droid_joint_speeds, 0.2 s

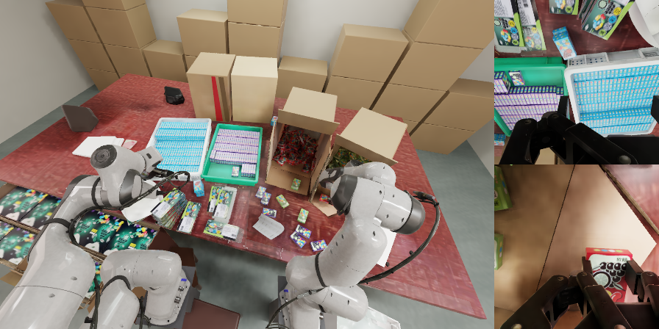R joints -23 19 -1 -129 1 148 -99, 497 -527 67, 0 0 -100, -96 28 0, 40. L joints 3 -62 7 -161 4 127 6, 353 360 394, 47 2 -88, 2 100 3, 88. Camera -114 -45 1078, 64 4 -77, 9 -100 2

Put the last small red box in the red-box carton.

[0.00, 0.01, 0.00, 0.01, 0.00, 0.00, 0.00, 1.00, 0.00, 0.00, 0.00, 0.00, 0.00, 0.00, 0.00, 0.00]
